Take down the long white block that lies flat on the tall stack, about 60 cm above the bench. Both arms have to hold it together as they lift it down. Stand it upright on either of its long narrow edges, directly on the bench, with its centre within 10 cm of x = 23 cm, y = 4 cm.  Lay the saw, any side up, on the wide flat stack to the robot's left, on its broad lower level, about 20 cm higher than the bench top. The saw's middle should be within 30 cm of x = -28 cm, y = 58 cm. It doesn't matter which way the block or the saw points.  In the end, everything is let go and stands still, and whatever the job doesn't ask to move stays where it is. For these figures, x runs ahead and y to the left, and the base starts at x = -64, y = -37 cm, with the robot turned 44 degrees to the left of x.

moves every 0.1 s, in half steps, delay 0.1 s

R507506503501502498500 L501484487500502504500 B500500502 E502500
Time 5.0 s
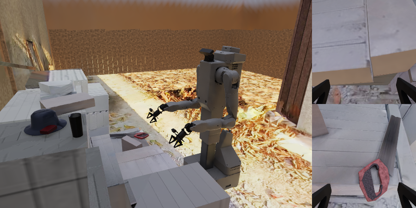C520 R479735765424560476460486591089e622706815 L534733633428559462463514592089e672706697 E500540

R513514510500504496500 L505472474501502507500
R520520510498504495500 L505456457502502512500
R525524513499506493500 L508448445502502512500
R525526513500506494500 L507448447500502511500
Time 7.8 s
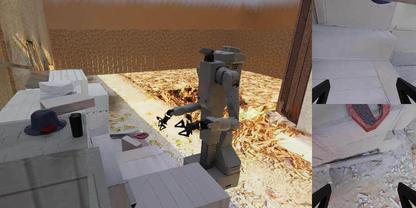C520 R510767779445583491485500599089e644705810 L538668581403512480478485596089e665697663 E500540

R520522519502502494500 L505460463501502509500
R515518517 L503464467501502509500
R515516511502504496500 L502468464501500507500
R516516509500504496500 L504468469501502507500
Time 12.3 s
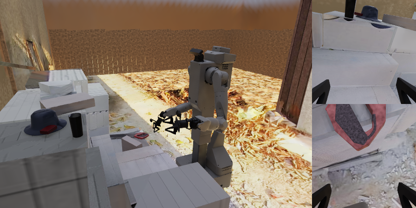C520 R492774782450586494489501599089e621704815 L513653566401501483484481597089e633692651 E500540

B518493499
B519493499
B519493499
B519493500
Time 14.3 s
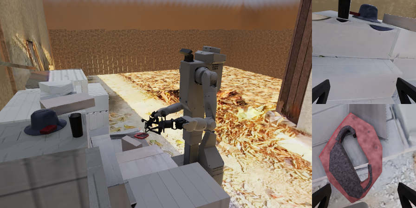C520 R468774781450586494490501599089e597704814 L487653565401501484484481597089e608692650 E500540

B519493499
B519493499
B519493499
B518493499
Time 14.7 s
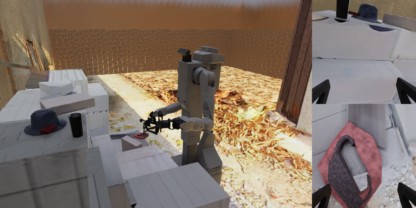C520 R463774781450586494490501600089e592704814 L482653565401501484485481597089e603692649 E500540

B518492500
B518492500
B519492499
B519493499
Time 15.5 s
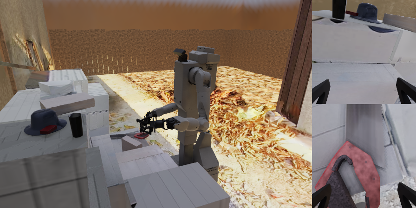C520 R454774781450586494490501600089e583704813 L472653565401501485485481597089e593692649 E500540

B519493499
B519493499
B519492499
B519492499
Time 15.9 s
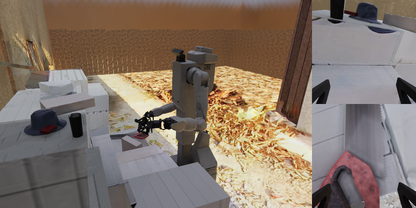C520 R449774781450586495490501600089e578704813 L467653565401501485485481597089e588692648 E500540

B519492499
B519493500
B519493500
B519493499
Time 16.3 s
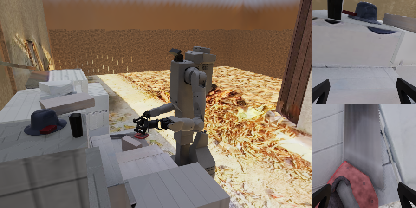C520 R444774781450586495491501600089e573704813 L461653565401501485485481597089e583692648 E500540

B519493499
B519493499
B514494499
B509496500
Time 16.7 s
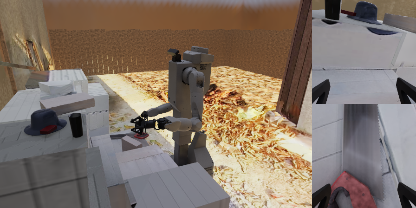C520 R439774781450586495491501600089e569704813 L456653565401501485485481597089e578692648 E500540

B505497500
hold
hold
hold
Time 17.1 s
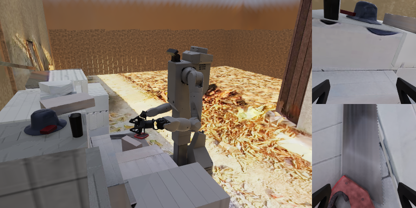C520 R438774781450586495491501600089e566704813 L455653565401501485485481597089e577692648 E500540

hold
R486512499494500498500
R470522499490498498500
R451532500484496498500
R436534503482496497500
R447532505487498499500e435502528
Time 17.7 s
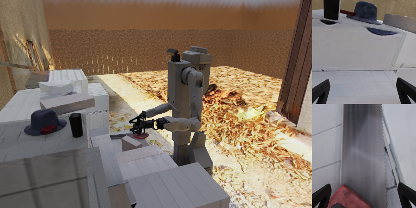C520 R433780780452587487489509599089e560705814 L455653565401501485485481597089e577692648 E500540

R460526503491498501500e449500525
R482520502
R498520499
R504516495503500499500
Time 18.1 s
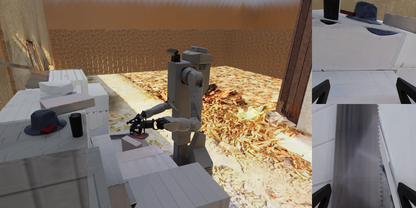C520 R425784782452586482488515598089e551705818 L455653565401501485485481597089e577692648 E500540

R507516494505498498500
R505512493507498499500e494498509
R503506493506500500500e494498510
R500502496506500502500
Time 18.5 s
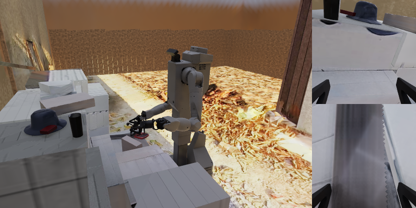C520 R427787780453587484488512599089e551705817 L455653565401501485485481597089e577692648 E500540

R497500497506498502500
R499500491
R500502489504498500500
R499502491506500500500
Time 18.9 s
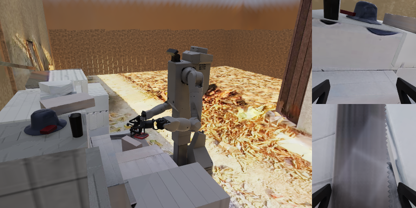C520 R426787779452587487487508599089e550705818 L455653565401501485485481597089e577692648 E500540

R499502487506500500500
R502502479504496500500e491500505
R504504474502494501500e490498509
R506506474502494501500
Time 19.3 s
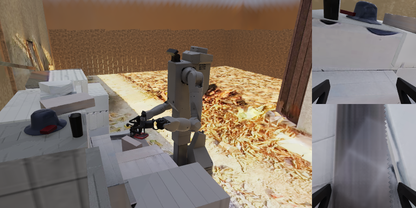C520 R426787777451587490486503599089e549705817 L455653565401501485485481597089e577692648 E500540

R502506484504494500500
R501504486
R500502485
R502504484500496500500
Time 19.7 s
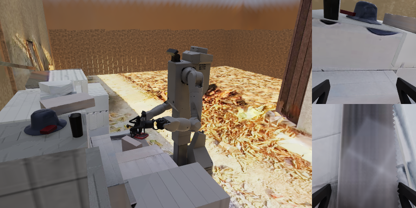C520 R427789775451587491483501599089e548705818 L455653565401501485485481597089e577692648 E500540

R503508482e490498509
R503510482e487498510
R501512486498496499500
R501510492
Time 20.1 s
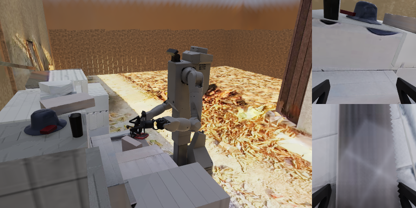C520 R427790772452587491481500598089e546705818 L455653565401501485485481597089e577692648 E500540

R501506492
R503506493
R504506495
R504506495
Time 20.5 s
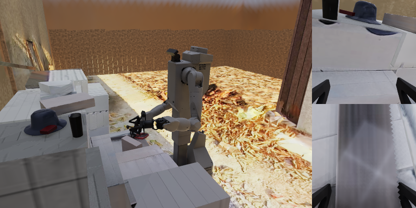C520 R427790772451587491481500598089e546705819 L454653565401501485486481597089e576692648 E500540

R504506495
R506506496
R503506497
R504506495
R504506495
R504506495
R504506495
R504506495
R505506498
R505506498498498499460
R503506497498498499460
R506504491496500499460
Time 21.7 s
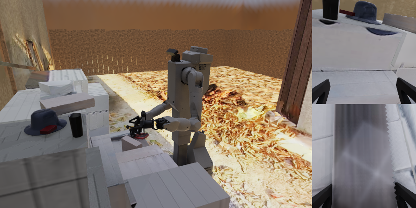C520 R426790773451587491481499598080e546705819 L454653565401501485486481597089e576692648 E500540

R506504491496500499460
R505506493496500499460
R505504493
R505504493
R505504493
R506504491
R506504491
R503504493
R503504493
R505504493
R505504493
R506504491
R506504491
R505504493
R503504493
R506484491
R505466493
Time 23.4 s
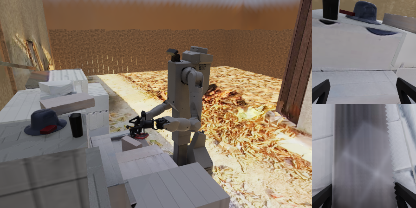C520 R426790773451587491481499598080e546705819 L454653565401501485485481597089e576692648 E500540

R505440493
R498418493499498502490
R496400483498494506490
R503394475497488507490e510490545
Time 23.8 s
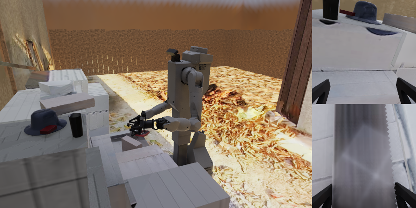C520 R429780772453588490479500598080e549704822 L454653565401501485485481597089e576692648 E500540

R519392469496482511490e510484566
R524390471497474514490
R531388465495472513490
R536388458496472511490
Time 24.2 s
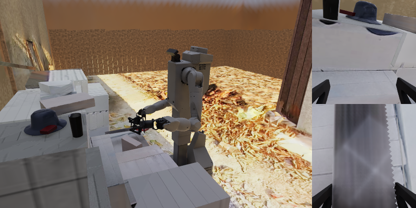C520 R433760765449584481467501594080e552702832 L454653565401501485485481597089e576692648 E500540

R537392444495472513490
R538398431493472512490e471474564
R542414420494472509490e459480550
R539418417496472509490
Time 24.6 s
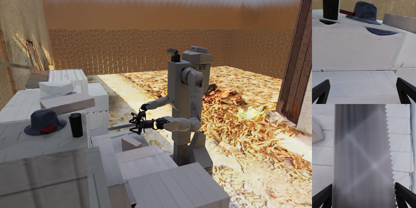C520 R443743753450581468449502586080e551698841 L454653565401501485485481597089e576692648 E500540

R522432423498482510490
R519452424497486507490e459500495
R525468426496488505490e454498497
R512472453496490505490
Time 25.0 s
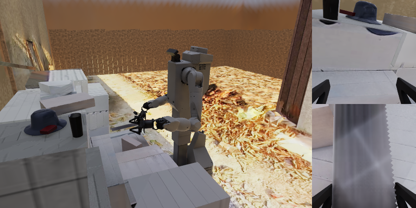C520 R450735738453579461438501578080e544698843 L454653565401501485485481597089e576692648 E500540

R499472459498494506490
R510476442499492504490
R525480422497490501490e454504475
R519482441496494500490e449496493
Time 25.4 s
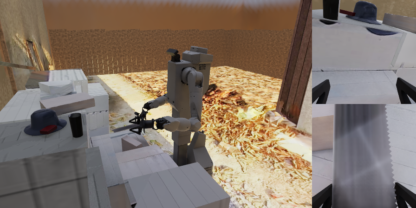C520 R454733728454579459433500574080e539698841 L454653565401501485485481597089e576692648 E500540

R505478450497494503490
R493478452501496509490
R516482427499490504490e456504465
R526484435494490498490e454498482
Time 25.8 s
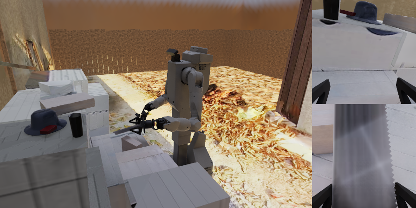C520 R457732718455578457430499571080e532698837 L455653565401501485485481597089e577692648 E500540

R511478446495494502490
R494478450499496508490
R518482428499492504490e454502460
R528482436496492499490e453496473
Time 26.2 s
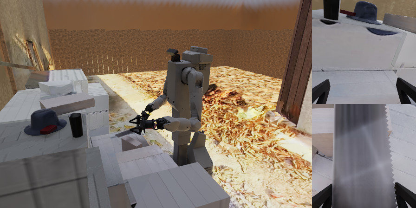C520 R461732707457578455426499567080e525699832 L455653565401501485485481597089e577692648 E500540

R512476442495492502490
R497476443498494506490
R516482427497492503490
R525480437496492500490e464496462
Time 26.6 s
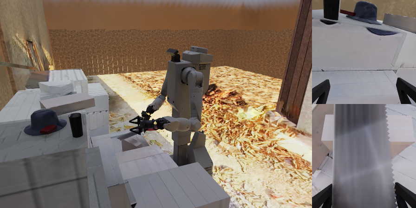C520 R465731696460578452422499563080e518699825 L455653565401501485485481597089e577692648 E500540

R523480438496492500490e458492466
R507478438499492504490
R501476432498494506490
R517476440496494500490
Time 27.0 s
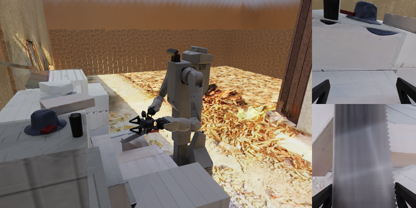C520 R469731685463578450419499559080e513699817 L455653565401501485485481597089e577692648 E500540

R531480437494492498490e467492459
R527486433498490499490e458488453
R514478426499490504490
R501470444496496505490
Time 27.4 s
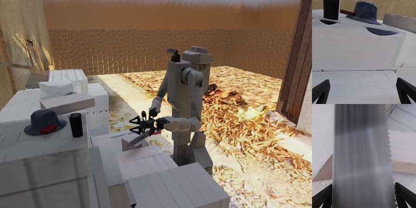C520 R476731673468579448415501553080e509698809 L455653565401501485485481597089e577692648 E500540

R518474438495494502490
R528486434497490501490e469486449
R531486422497488501490e460480439
R513472441496494500490
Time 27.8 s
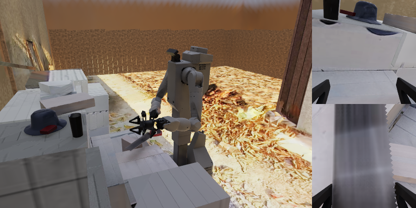C520 R480731663470579447413500549080e506697799 L455653565401501485485481597089e577692648 E500540

R503468439495496502490
R518480434497492501490e475482443
R531484422497490501490e471476432
R522476440496492500490
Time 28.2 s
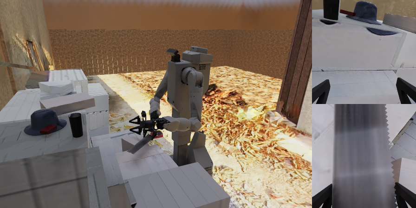C520 R483730652472579445411499545080e501694789 L455653565401501485485481597089e577692648 E500540

R510476437496494500490
R514492432500494500490
R520502424503492499490e480470425
R525506420503492497490e479464418
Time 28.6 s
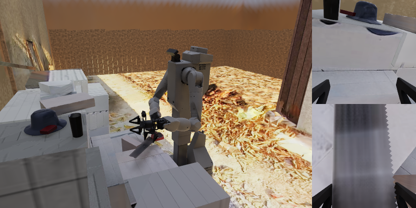C520 R485731641474580445409499542080e499691778 L455653565401501485485481597089e577692648 E500540

R513508419504494495490
R495506431504498500490
R503518439508498497490
R506526447509498495490e489460429
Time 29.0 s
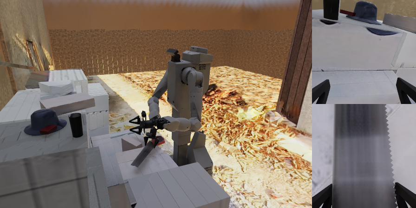C520 R487736628478583449408500539080e497685764 L455653565401501485485481597089e577692648 E500540

R508524452509498495490e485456434
R498500462
R488494470499500502490
R502508479
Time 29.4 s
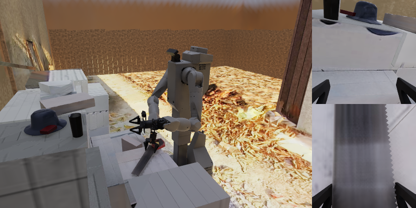C520 R487743622481587454408500538080e496679754 L455653565401501485485481597089e577692648 E500540

R507514483501498498490e490478477
R505510487e485476479
R502492484
R502498490
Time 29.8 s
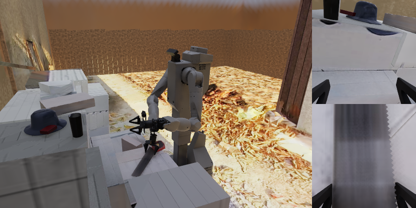C520 R487747620482588455408500538080e495676751 L455653565401501485485481597089e577692648 E500540

R505506493
R507508492e493488491
R506512496e493488491
R504510500
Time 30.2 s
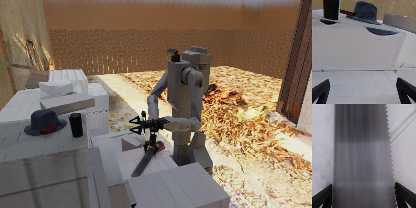C520 R487747619481587454408500538080e494675749 L455653565401501485485481597089e577692648 E500540

R504508501
R507508503
R508508501
R507508503
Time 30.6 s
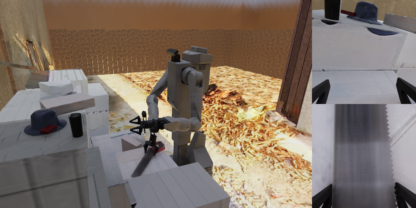C520 R487747618481586453407500538080e494674748 L455653565401501485485481597089e577692648 E500540

R505506504
R505506504
R505506504
R505508504
R505506504
R505506504
R505506504
R505506504
R505506504
R505506504
R505506504502500501514
R503506503502500501510
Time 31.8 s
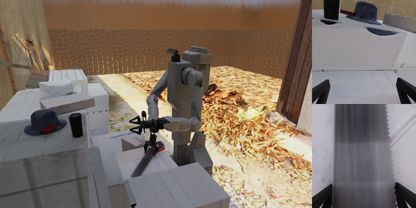C520 R487747618481586453407500538080e494674749 L455653565401501485485481597089e577692648 E500540

R503506503501500498509
R500506504
R498506506
R498506506
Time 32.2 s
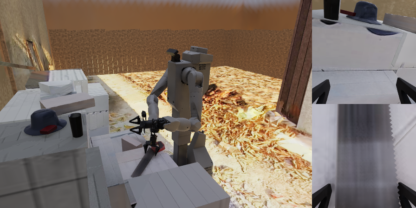C520 R488747618481586453407501538089e494675749 L455653565401501485485481597089e577692648 E500540

R498506506
R501490513
R504474521
R505444530
R509416527
R510396517e458486529
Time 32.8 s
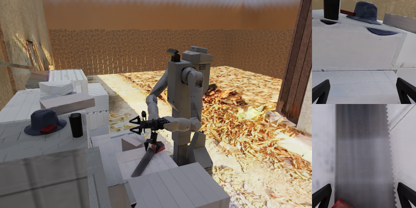C520 R490743625483588456408501538089e491676754 L455653565401501485485481597089e577692648 E500540

R507394514e455476521
R498410506495498507500
R496430499495500507500
R498458495e478478496
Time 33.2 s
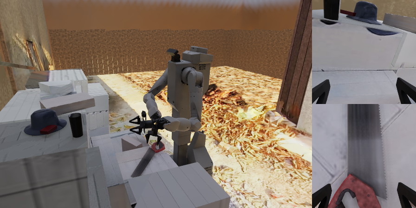C520 R492727628483588455407501538089e485674760 L455653565401501485485481597089e577692648 E500540

R499478493e481480493
R492478488
R491474486
R494478487
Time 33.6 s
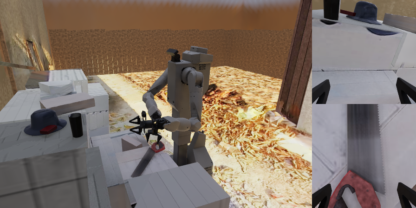C520 R492726630482588456408501538089e483672760 L455653565401501485485481597089e577692648 E500540

R499484491
R501486492
R501488492
R501488492
R499488491
R499488491
R499488491
R499488493
R499488493
R500490494
R500490494
R500490494
R500490494
R500490494
R500492496
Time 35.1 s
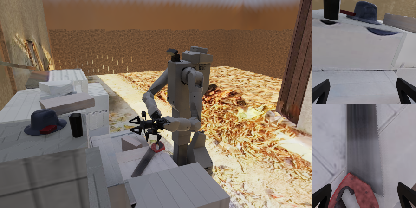C520 R492725629482587455408500538089e482672760 L455653565401501485485481597089e577692648 E500540

R499496497
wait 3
R496498499e500500500
R488494497497500503500e497500501
R473488493493500506500e496498505
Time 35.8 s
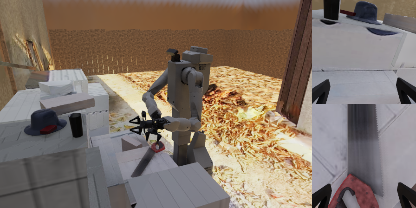C520 R491723628481587454408500538089e482671760 L455653565401501485485481597089e577692648 E500540

R461484491493502508500e493498506
R444478490489504511500e492498510
R432470488486502514500e489498513
R420466490487502516500e487496516
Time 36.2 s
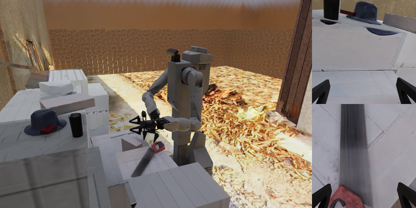C520 R483718625474581448408496539089e481671760 L455653565401501485485481597089e577692648 E500540

R409460492486504520500e486496518
R402452493482502523500e486496520
R396446495483500526500e482496523
R390442501484502528500e482494523
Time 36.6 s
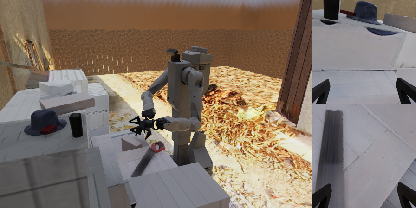C520 R465708622462569439410486540089e479670763 L455653565401501485485481597089e577692648 E500540

R388434505484502530500e481494525
R389430509485498533500e481494527
R386428515487498533500e480494529
R384426521490498537500e480492529
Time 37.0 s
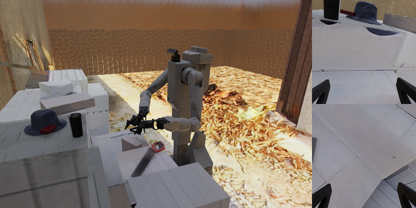C520 R443692622448550431414470542089e475669768 L455653565401501485485481597089e577692648 E500540

R386424526493498538500e480492529
R392422532495496539500e481492531
R396424538499496540500e481492531
R399428544503498540500e480490533
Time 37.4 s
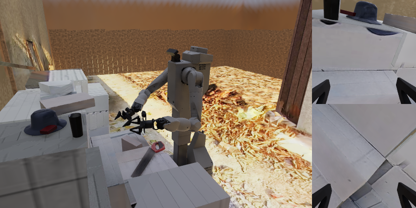C520 R421674626439529426425449542089e472667773 L455653565401501485485481597089e577692648 E500540

R402430547505498541500e481490531
R407432549508498540500e481490531
R412438553512500539500e483490532
R415444557517500539500e483490532
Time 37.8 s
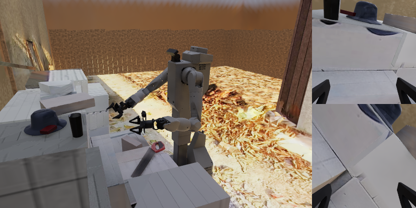C520 R403658635434512426443427538089e468665779 L455653565401501485485481597089e577692648 E500540

R419450556518500537500e484490530
R422454560519504533500e484488530
R426460561522506532500e486488529
R431464559522504530500e487490527
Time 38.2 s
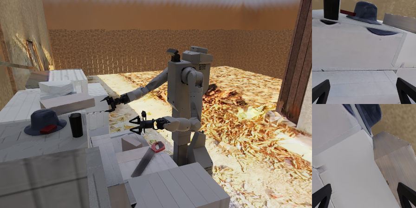C520 R387646646431503427466410528089e465663784 L455653565401501485485481597089e577692648 E500540

R434468558522506526500e488490525
R438474559523508524500e490490524
R444476555522508522500e491492522
R450480551519508518500e492492520
